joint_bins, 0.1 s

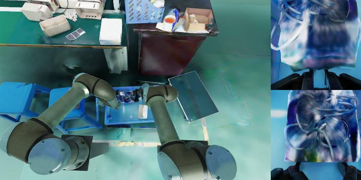R joints 99 30 44 -165 -70 94, 533 11 119, -3 34 -94, 100 9 0, 71. L joints 71 28 58 -183 -103 -114, 518 212 114, 2 -23 -97, -100 -8 0, 20. Camera 53 14 1522, 38 -1 -92, 4 -100 2

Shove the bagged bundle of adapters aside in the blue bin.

128 128 128 128 127 128 204 128 128 128 129 128 128 58
